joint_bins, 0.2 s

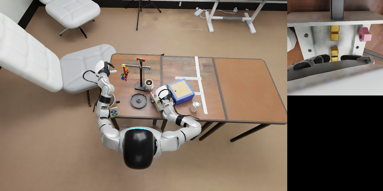R joints -29 -58 76 -16 -59 40 20, 385 -157 44, 22 -20 -95, 90 42 12, 21, tips -19 118 168, -20 150 172, -20 111 95, -39 113 88, -57 125 83. L joints -44 32 -14 12 30 62 -33, 495 195 228, 47 -61 -64, 81 58 5, 21, tips 5 119 168, 5 151 171, 13 112 98, 34 115 95, 53 125 92. Camera -173 -20 1067, 49 1 -87, 4 -100 0

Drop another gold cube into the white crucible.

130 130 129 131 127 129 126 68 128 128 128 128 128 128 128 128 128 128 128 128 128 128 128 128 128 128 128 128 128 128 63 128 128 128 128 128 128 128 128 128 128 128 128 128 128 128
